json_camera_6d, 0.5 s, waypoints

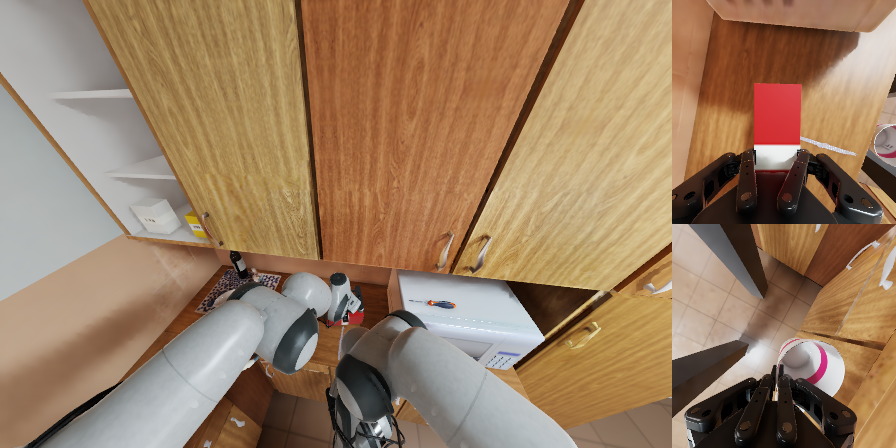R 58 783 800, -3 79 61, -31 -59 75, 7. L 49 473 997, 12 72 68, 8 68 -73, 55. Camera 1068, -2 -82 -57
{"right": {"position": [0.058, 0.783, 0.800], "rotation": [-0.952, 0.161, -0.262, -0.306, -0.591, 0.746], "gripper": 0.007}, "left": {"position": [0.049, 0.473, 0.997], "rotation": [0.990, -0.142, -0.019, 0.084, 0.678, -0.730], "gripper": 0.055}}

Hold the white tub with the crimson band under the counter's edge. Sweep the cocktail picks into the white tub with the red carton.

{"right": {"position": [0.015, 0.787, 0.826], "rotation": [-0.953, 0.198, -0.229, -0.302, -0.634, 0.712], "gripper": 0.000}, "left": {"position": [0.046, 0.471, 1.023], "rotation": [0.977, 0.004, -0.212, -0.157, 0.686, -0.710], "gripper": 0.030}}
